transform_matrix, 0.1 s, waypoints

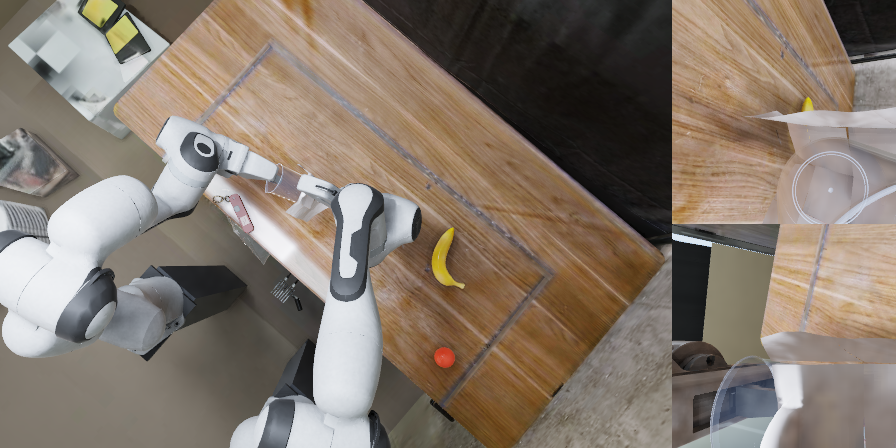R 488 106 278, -29 83 -48, 17 -45 -88, 9. L 462 191 216, 30 -81 -50, 17 -47 87, 4. Camera 399 -53 1456, 6 5 -100, 65 -76 0
right matrix: 0.942 0.167 -0.291 0.488 0.336 -0.453 0.826 0.106 0.006 -0.876 -0.483 0.278; gripper: 0.009
left matrix: 0.940 0.172 0.296 0.462 0.342 -0.471 -0.813 0.191 -0.001 0.866 -0.501 0.216; gripper: 0.004

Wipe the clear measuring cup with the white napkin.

right matrix: 0.939 0.173 -0.298 0.513 0.345 -0.454 0.821 0.033 0.007 -0.874 -0.486 0.288; gripper: 0.000
left matrix: 0.946 0.173 0.276 0.463 0.325 -0.518 -0.791 0.186 0.006 0.838 -0.546 0.216; gripper: 0.000
